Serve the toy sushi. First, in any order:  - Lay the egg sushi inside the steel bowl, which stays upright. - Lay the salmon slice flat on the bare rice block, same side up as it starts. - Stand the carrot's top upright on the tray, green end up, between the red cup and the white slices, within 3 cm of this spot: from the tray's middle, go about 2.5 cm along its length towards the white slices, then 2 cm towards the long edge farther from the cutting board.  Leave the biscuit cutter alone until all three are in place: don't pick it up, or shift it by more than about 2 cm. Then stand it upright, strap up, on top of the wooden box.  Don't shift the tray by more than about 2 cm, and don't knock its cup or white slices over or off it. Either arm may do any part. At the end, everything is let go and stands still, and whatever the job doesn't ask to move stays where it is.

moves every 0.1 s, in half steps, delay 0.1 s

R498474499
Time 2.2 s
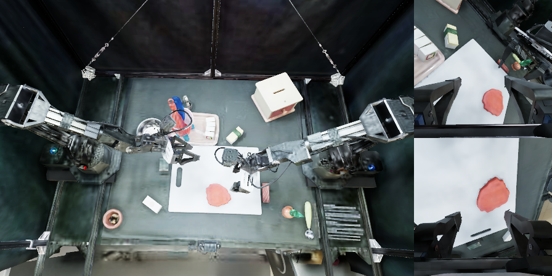C568 R523720293454588491473476407067 L493704317589546505464562570066

R494446498499500502500
R517422485499494497500
R540408471499488491500
R584422450500480474500
R612436434503472462500
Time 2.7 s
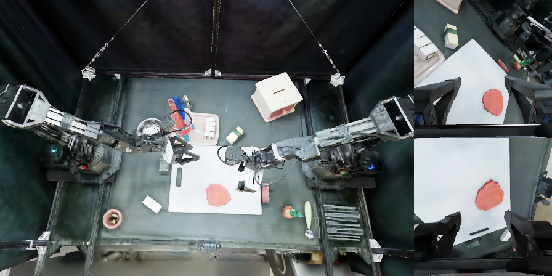C568 R527712292459591490474477406067 L493704317589546505464562570066

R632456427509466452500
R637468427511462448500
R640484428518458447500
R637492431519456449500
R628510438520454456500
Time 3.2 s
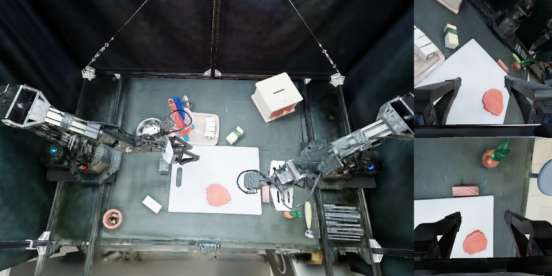C568 R559705276502600492495492400067 L493704317588546505464562570066

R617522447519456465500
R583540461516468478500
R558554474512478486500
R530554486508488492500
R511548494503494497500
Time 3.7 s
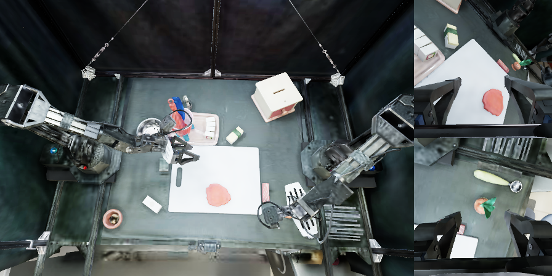C568 R578712266522597506519502402067 L493704317588546505464562570066

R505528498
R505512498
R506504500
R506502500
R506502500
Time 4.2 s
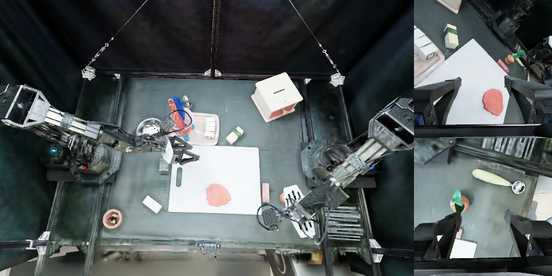C568 R579717266522597507520503402067 L493704317588546505464562570066

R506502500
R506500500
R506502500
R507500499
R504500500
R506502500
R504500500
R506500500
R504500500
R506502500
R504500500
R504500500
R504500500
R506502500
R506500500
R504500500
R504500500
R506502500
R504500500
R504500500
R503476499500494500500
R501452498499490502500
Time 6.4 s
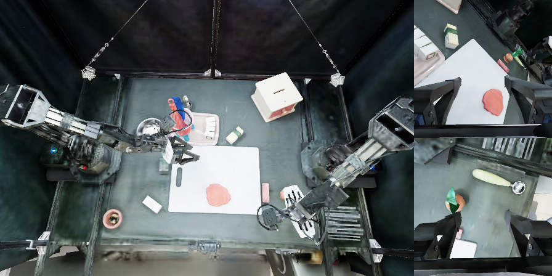C568 R579717266523597508520503402067 L493704317588546505464562570066

R499448517497472503500
R502458538498454504500
R499476549498438504500
R497486555500430504500
R498498556501430503500
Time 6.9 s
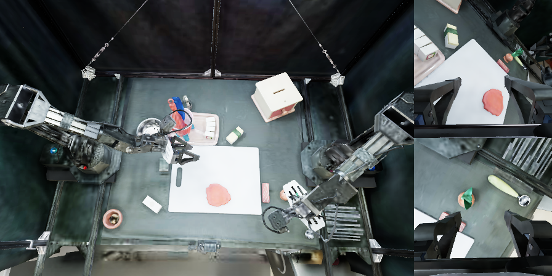C568 R579711271519597512545502411067 L493704317588546505464562570066

R499504554504434502500
R498516547503446499500
R500528541503454497500
R500538526503474499500
R499542513502488501500
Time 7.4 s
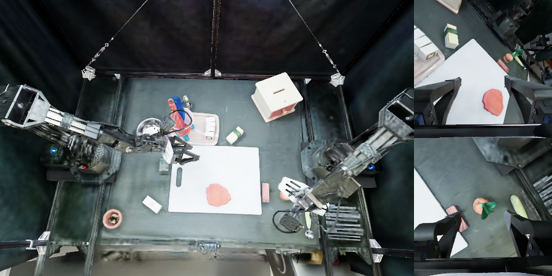C568 R579714282511597521582503443067 L493704317588546505464562570066

R500528504
R503514503
R505506504
R503504503
hold
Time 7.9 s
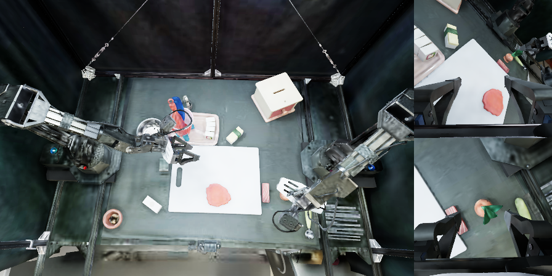C568 R578718283509597521584504446067 L493704317588546505464562570066

R504502502
R504502502
R504502502
R504502502
R504502502
R504502502
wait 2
R503518499501488498500
R505536498501476498500
R503548497501466498500
R504550495501460498500
R503558497500468500500
R503568497500476500500
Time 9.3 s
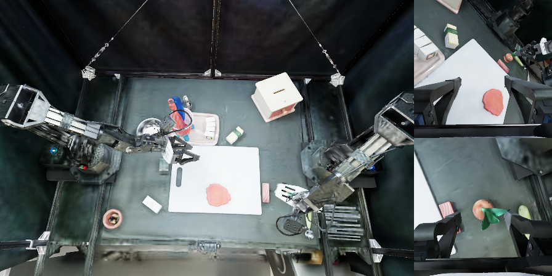C568 R579727282506597523593503463067 L493704317588546505464562570066

R503566499500488500500
R504560500
R504548502
R504538502
R504522502500500500460
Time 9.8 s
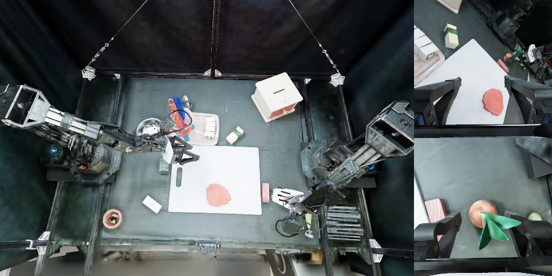C568 R579739282504597523596503471067 L493704317588546505464562570066

R504510502500500500460
R504504502503500499474
R504502502503500499486
R504502502501500498486
R503502499500500500486
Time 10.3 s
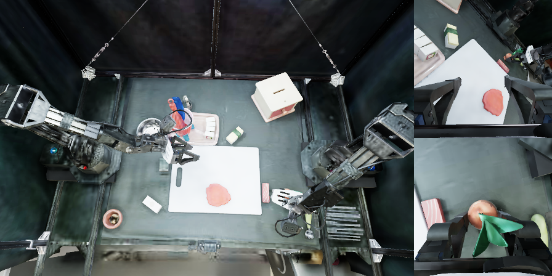C568 R579741282503597523596503471043 L493704317588546505464562570066

R499472497
R494442493497498501490
R481418499495518507490
R473410508495536511490
R459422526496558514490
R450434538496570514490
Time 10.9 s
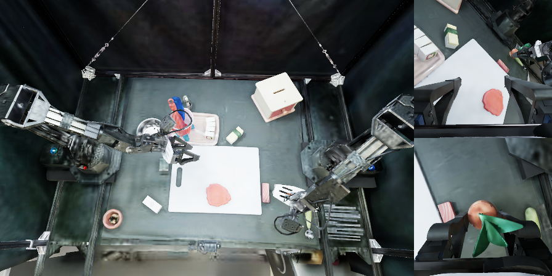C568 R577731283504597522593505463043 L493704317588546505464562570066

R446448542496576514490
R446454542496578516490
R447460539498576516490
R447464539498576514490
R447466539498576514490
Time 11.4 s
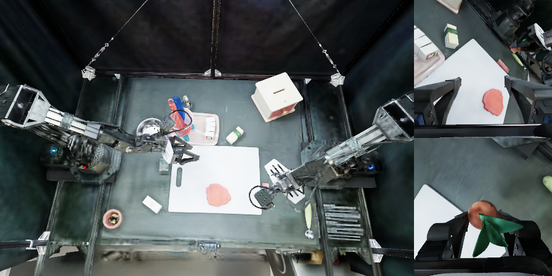C568 R566720294507598518552512416043 L493704317588546505464562570066

R449472539498578514490
R450474538498578514490
R450474538498576514490
R449472539498576514490
R449472539498576514490
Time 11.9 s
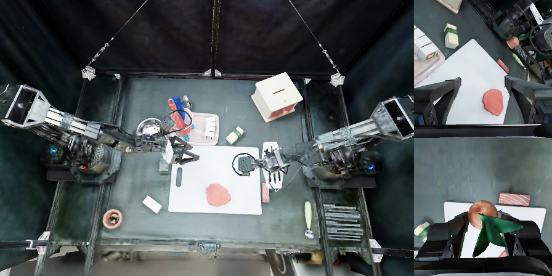C568 R556715304507599514493514401043 L493704317588546505464562570066

R447474539498578514490
R447474539498576514490
R448474541498576514490
R448472541498576514490
R448474541498576514490
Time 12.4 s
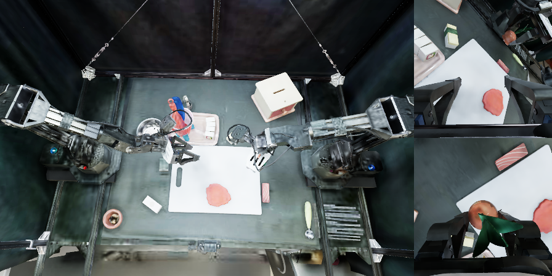C568 R547711313506599509437510423043 L493704317588546505464562570066

R448474541498576514490
R447472543498576514490
R447472545496576514490
R444474546496576516490
R446474547496576516490
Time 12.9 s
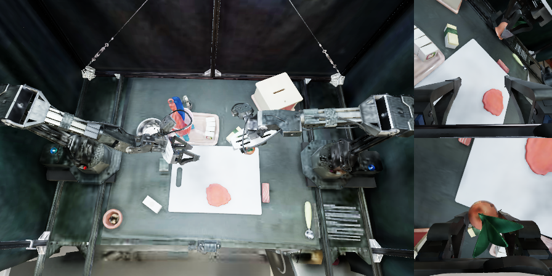C568 R538707322502600504404503473043 L493704317588546505464562570066

R446472547496576516490
R443472548494576515490
R442470550494576515490
R442472550492576514490
R441470553492576514490
